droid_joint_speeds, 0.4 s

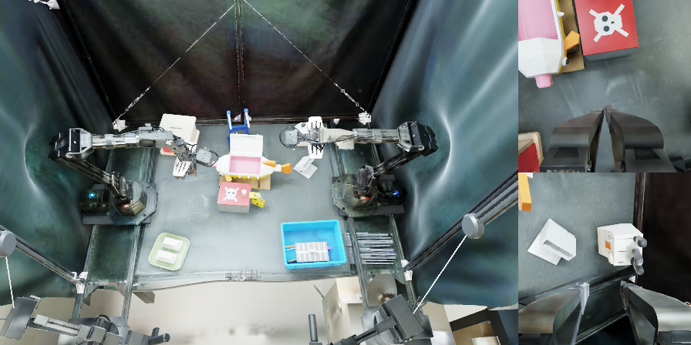R joints -6 -30 34 -34 83 -1, 141 -270 238, 57 1 -82, 82 -2 57, 30. L joints 12 -23 36 -8 61 31, 41 189 169, -6 -29 -95, -96 28 -2, 0. Camera -690 -14 1340, 53 -3 -85, -4 -100 1

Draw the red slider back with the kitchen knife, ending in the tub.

[-0.51, 0.00, 0.09, 0.00, -0.37, -0.38, 0.51, 0.40, 0.18, -0.23, -0.23, 0.03, 0.48, 1.00]
